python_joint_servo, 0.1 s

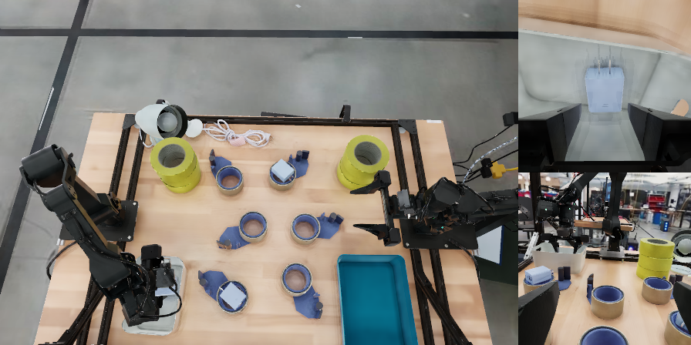R joints 8 3 1 2 4 -3, -17 -216 211, -5 100 0, 100 5 6, 80. L joints -55 87 44 -39 -14 -61, -192 282 53, 3 -26 -96, 99 10 0, 54. Camera -305 20 1040, 42 1 -91, 2 -100 0
right.servo_j([0.139, 0.058, 0.023, 0.028, 0.067, -0.055])
right.gripper.move(0.080)
left.servo_j([-0.957, 1.520, 0.771, -0.683, -0.243, -1.062])
left.gripper.move(0.054)

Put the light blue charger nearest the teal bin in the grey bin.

left.servo_j([-0.951, 1.434, 0.885, -0.871, -0.239, -1.026])
left.gripper.move(0.056)
